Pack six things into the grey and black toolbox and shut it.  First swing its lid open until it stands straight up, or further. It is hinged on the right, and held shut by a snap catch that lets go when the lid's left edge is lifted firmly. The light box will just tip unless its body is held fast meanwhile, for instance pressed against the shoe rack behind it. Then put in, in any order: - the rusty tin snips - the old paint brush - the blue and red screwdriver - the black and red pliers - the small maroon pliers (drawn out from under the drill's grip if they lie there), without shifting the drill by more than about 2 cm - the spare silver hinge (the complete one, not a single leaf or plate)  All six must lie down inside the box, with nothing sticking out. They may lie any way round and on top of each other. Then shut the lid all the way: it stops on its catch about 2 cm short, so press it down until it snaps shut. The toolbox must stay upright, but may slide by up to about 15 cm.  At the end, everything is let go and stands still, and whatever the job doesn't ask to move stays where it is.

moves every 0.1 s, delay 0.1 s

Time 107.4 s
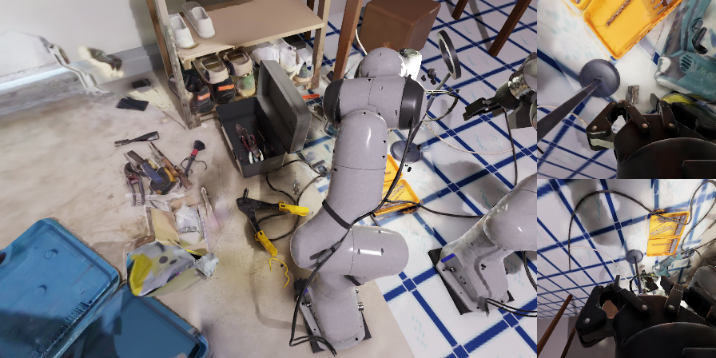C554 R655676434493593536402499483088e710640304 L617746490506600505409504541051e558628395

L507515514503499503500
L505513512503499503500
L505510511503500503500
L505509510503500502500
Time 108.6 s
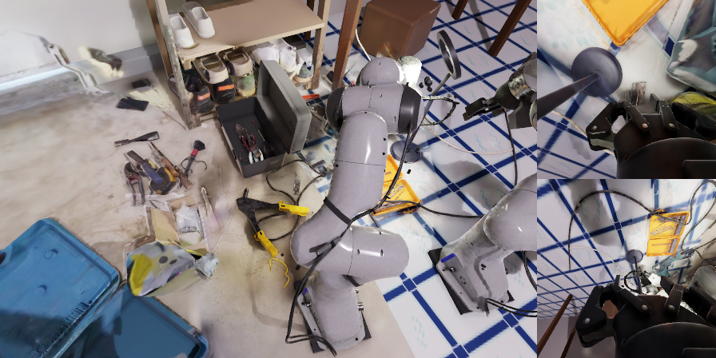C554 R655676434493593536402499483088e710640304 L621755494506600505409504541051e562637400

L500498504503499503500
L500498504503500503500
L500498504503500502500
L499499504503500502500
L499499503503500502500
L499499503503500502500
L499499503503500502500
L499499503503500502500
L499499503503500502500
L500499503502499502500
L501499502
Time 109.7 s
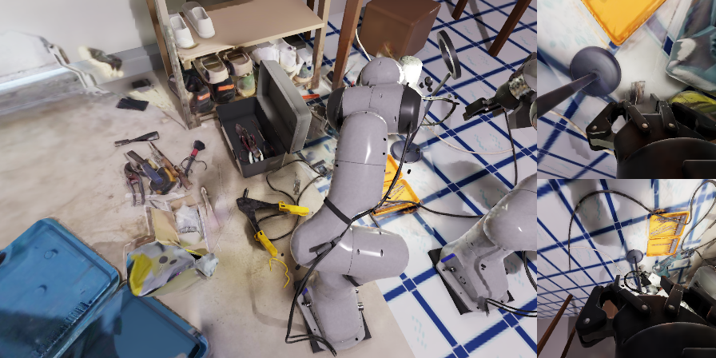C554 R654676434493593536402499483088e710640304 L621755495505600506409502541051e562637400

L501499502
L500499502
L500499502
L500499502
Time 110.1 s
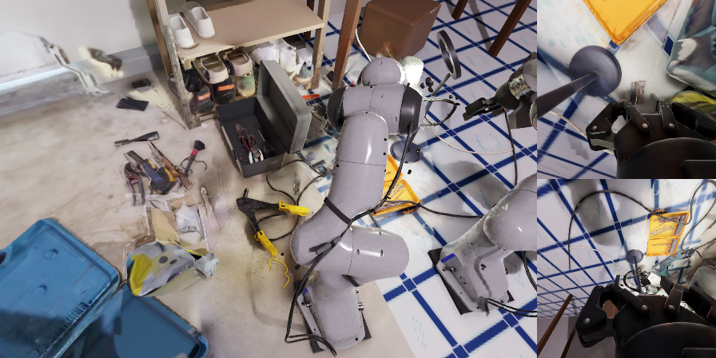C554 R654676434493593536402499483088e710640304 L621755495504600506409501540051e562637400

L500499502
L500499502
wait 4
L502502501501501500500
L503505502501502500500
L503506502
L503509502500503499500
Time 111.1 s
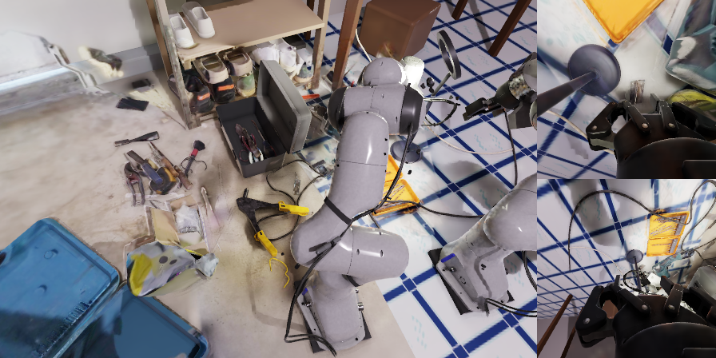C554 R654676434493593536402499483088e710640304 L621755495504600508409500541051e563637400

L503511503500503499500
L503510504500503499500
L503511503500503499500
L503511503500503499500
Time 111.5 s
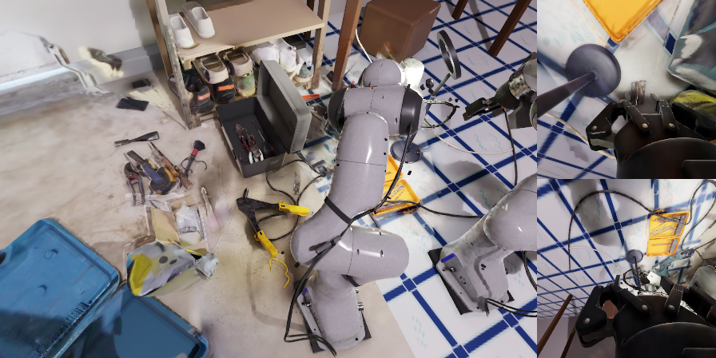C554 R654676434493593536402499483088e710640304 L621757495503600507409500541051e563638400

L503510503500503499500
L502510503
L502510503
L502510503
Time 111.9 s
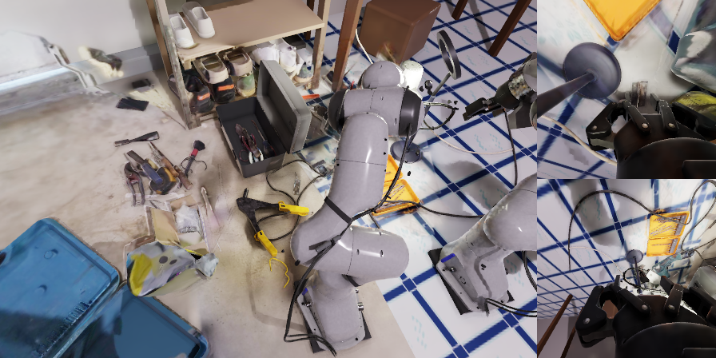C554 R654676434493593536402499483088e710640304 L622759495504600507409500542051e563640401

L502509502
L501508502
L501507502
L501507503
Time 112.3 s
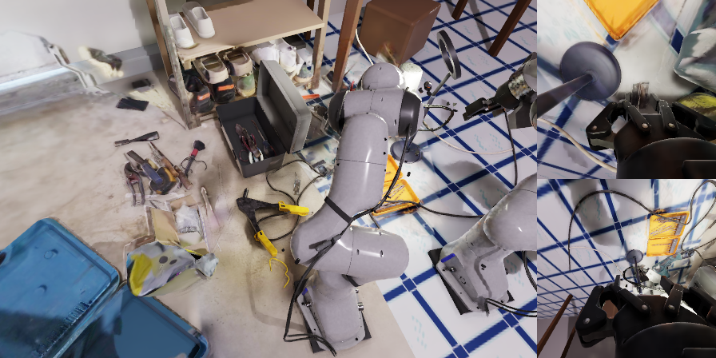C554 R654676434493593536402499483088e710640304 L622761495504600507409500542051e564642401

L501506503
L501507502
L502507502
L502507502
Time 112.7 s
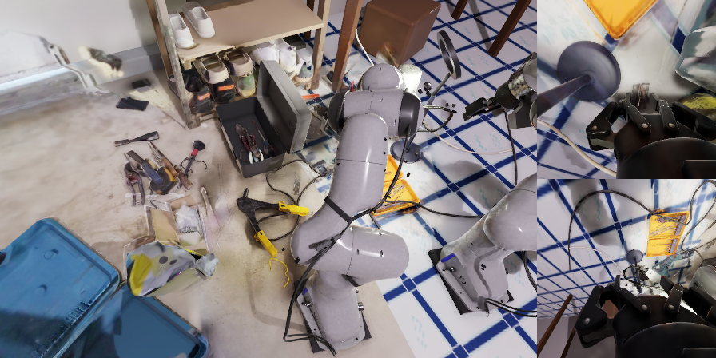C554 R654676434493593536402499483088e710640304 L622763496504600507409500542051e564642402

L502506502
L501506502
L501507502
L501508502
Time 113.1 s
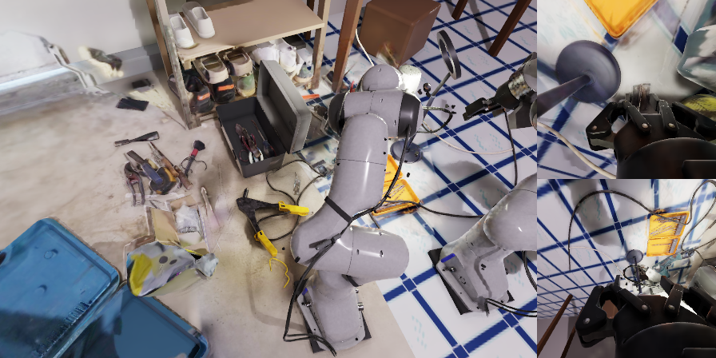C554 R654676434493593536402499482088e710640304 L622764496504600507409500542051e564643402

L501510502
L501512502
L501514502
L500500500500500500500
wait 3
L500501499500500500494
L500501499500500500494
L499501499500500500486
L498501499499500500490
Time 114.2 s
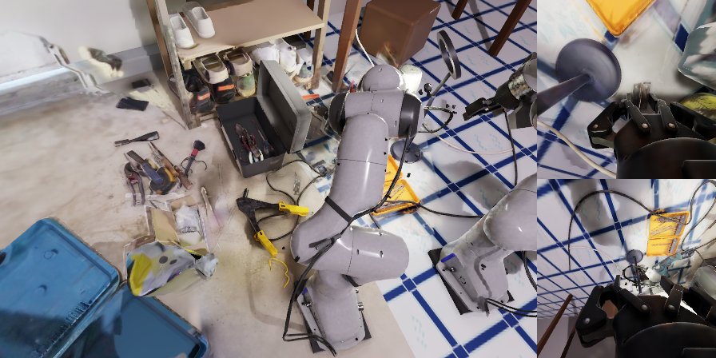C554 R654676434493593536402499482088e710640304 L622763496503600508409500542043e564643402

L498502499499500500460
L498502498499500500463
L498502498499500500463
L498502498499500500463
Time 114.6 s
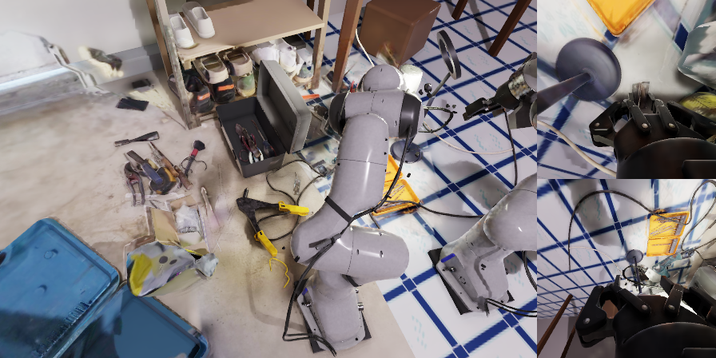C554 R654676434493593536402499482088e710640304 L622763496504600508409500542037e564643402

L498502498
L498502498
L498502498
L498502498
L498502498
L498496498
L498489498
L493472492
L489454486
L482439477
L477430468
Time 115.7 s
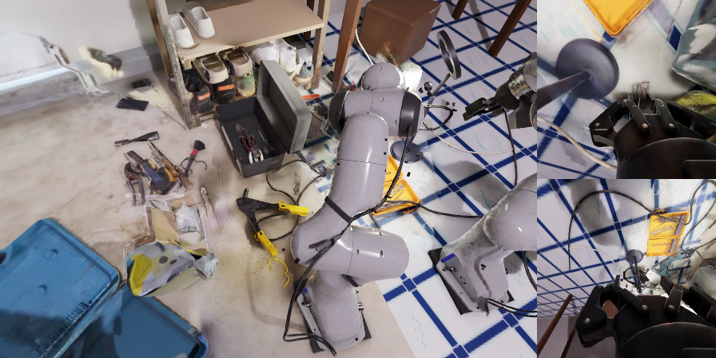C554 R654676434493593536402499482088e710640304 L621759497503600509409499541037e563640401

L467431460
L459437454
L461452456
L468466461
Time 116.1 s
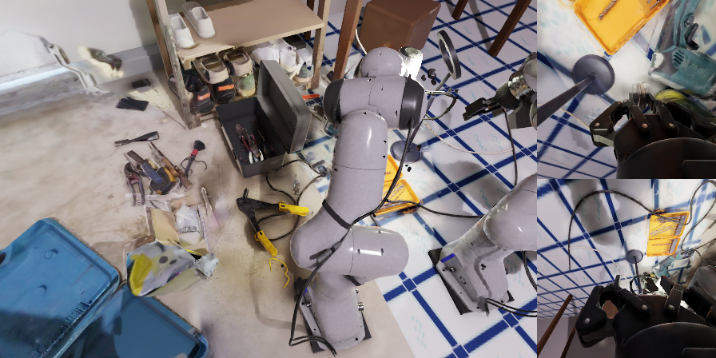C554 R654676434493593536402499482088e710640304 L612742492503600509408499540036e558626393

L478476467
L487483473
L493486479500503498490
L495486483500502498490
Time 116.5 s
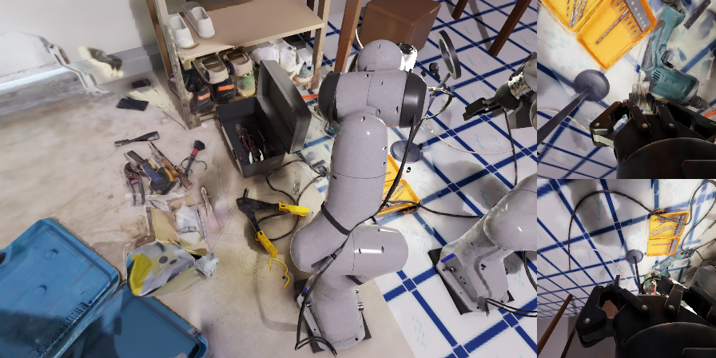C554 R654676434493593536402499482088e710640304 L604736485501600507408498540036e553618387

L496486486501502498490
L497486488501502497490
L497486488501503497490
L498487489501503497490
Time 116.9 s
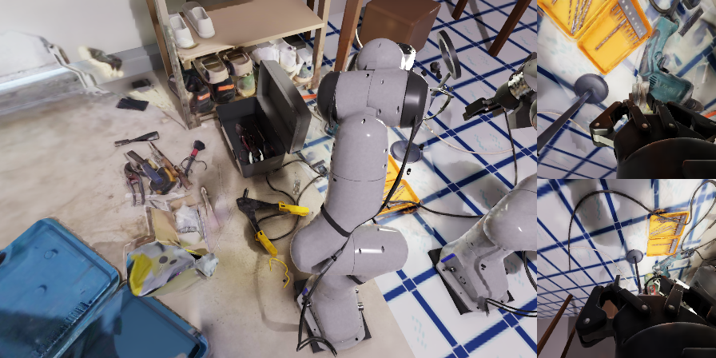C554 R654676434493593536402499482088e710640304 L601735482501600507408498540036e552615384

L500488491501503498490
L503489493501503498490
L505490494501503497490
L505491494501502497490
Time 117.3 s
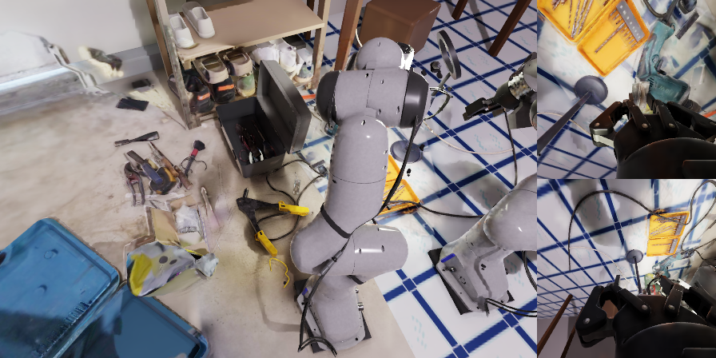C554 R654676434493593536402499482088e710640304 L600734481501600507408499540036e552614383

L505492494501502497490
L504492494501502498490
L505491495501502498490
L505491495501502498490
L505491495501502498490
L488474494502499498490
L471457493502495498490
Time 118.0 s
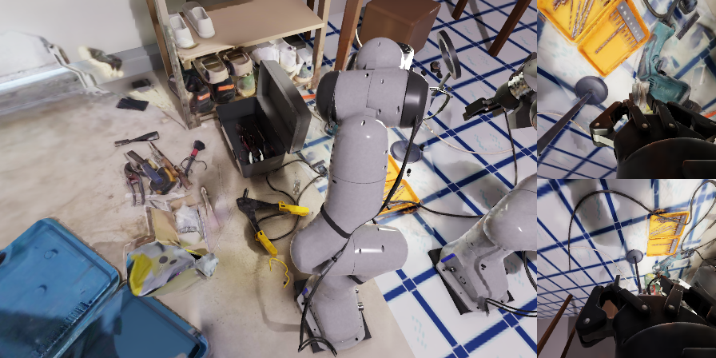C554 R654676434493593536402499482088e710640304 L600734481501600506408499540036e552614383

L455443492502492498490
L445435489501490499490
L442434486500490500490
L444436484500490500490
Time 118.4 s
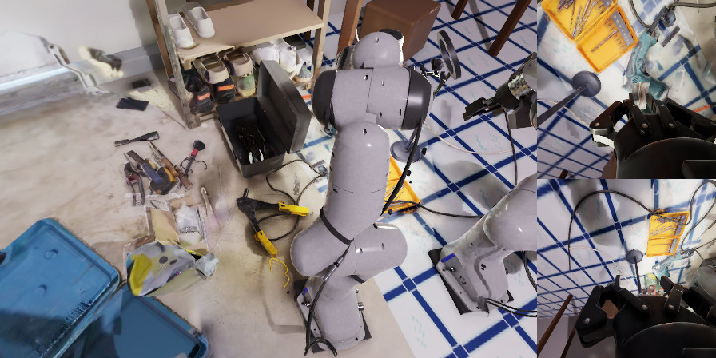C554 R654676434493593536402499482088e710640304 L590722482503600508405500532036e549608376

L447438483500490500490
L448440484500490500490
L445444485500490500490
L443446487500489499490
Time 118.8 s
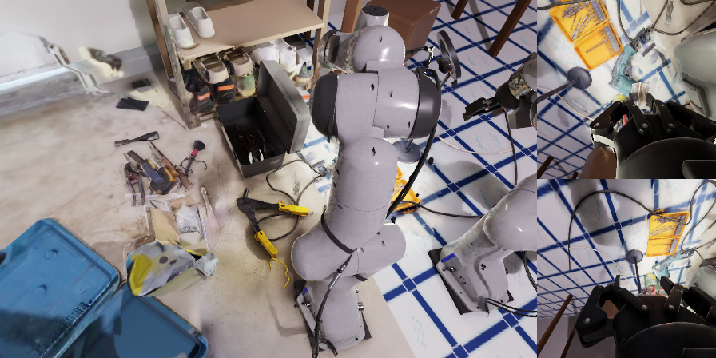C554 R654676434493593536402499482088e710640304 L570702480502600510402500518036e546601363

L446457489500491499490
L451467491499492499490
L457474494499493499490
L472483496499495499490
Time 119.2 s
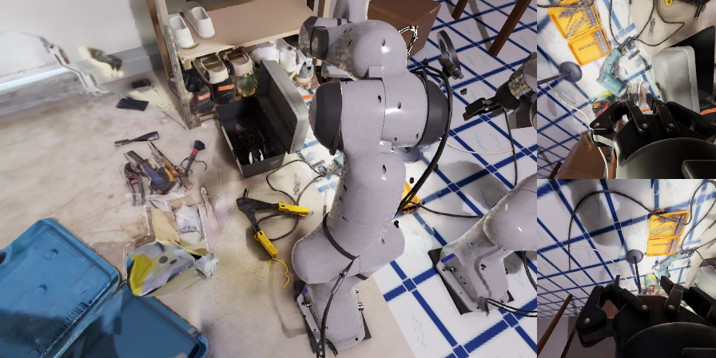C554 R654676434493593536402499482088e710640304 L553690478500599510400499507036e545598355

L471486498499496498490
L468487499499496498490
L461487500500495498490
L468488501500496499490
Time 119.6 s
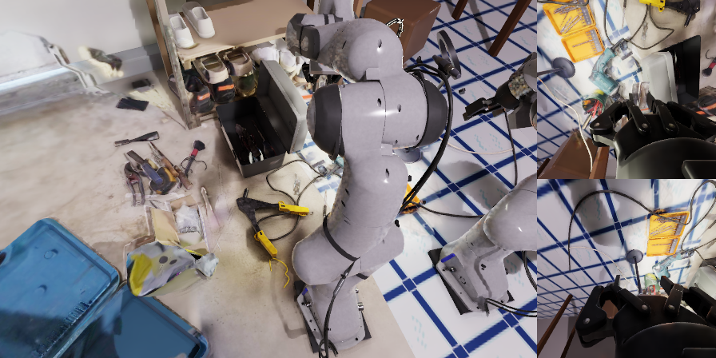C554 R654676434493593536402499482088e710640304 L544687478500599510400500501036e544597353

L467490501500496499490
L466491501499496499490
L461492501499495498490
L468493502499497498490
